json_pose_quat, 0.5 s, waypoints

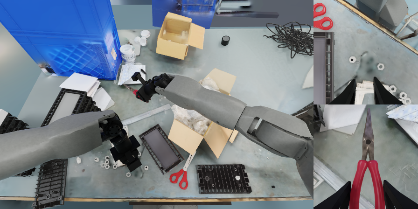R 650 163 149, 28 59 -76, 87 -49 -6, 45. L 299 163 172, -35 -25 -90, -58 82 0, 23. Base. Head 0 58. Camera 160 62 819, 53 1 -85, 2 -100 0
{"right": {"position": [0.650, 0.163, 0.149], "rotation": [0.197, -0.815, -0.464, -0.286], "gripper": 0.045}, "left": {"position": [0.299, 0.163, 0.172], "rotation": [0.212, 0.295, -0.929, 0.068], "gripper": 0.023}, "base": [0.000, 0.000, 0.000], "head": [0.000, 1.016]}

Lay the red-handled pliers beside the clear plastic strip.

{"right": {"position": [0.664, 0.200, 0.105], "rotation": [0.178, -0.808, -0.500, -0.256], "gripper": 0.038}, "left": {"rotation": [0.212, 0.295, -0.929, 0.069], "gripper": 0.024}}
